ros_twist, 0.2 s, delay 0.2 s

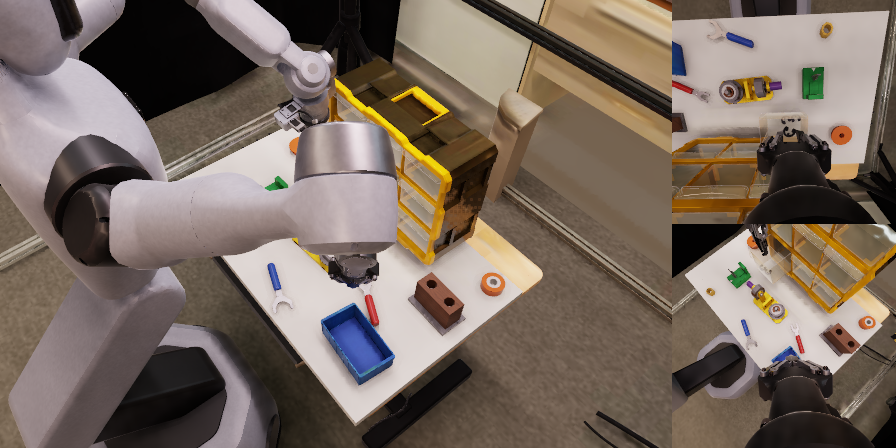R 342 -260 170, 17 20 -97, 77 -64 0, 0. L 521 85 114, 11 0 -99, -1 100 0, 31. Camera -55 -728 1128, 38 50 -78, 79 -61 0

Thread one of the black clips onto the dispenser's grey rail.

right_twist: {linear: {x: 0.000, y: 0.000, z: 0.000}, angular: {x: 0.00, y: 0.00, z: 0.00}}
right_gripper: {position: 0.000}
left_twist: {linear: {x: -0.045, y: 0.015, z: 0.019}, angular: {x: 0.00, y: 0.00, z: 0.00}}
left_gripper: {position: 0.000}
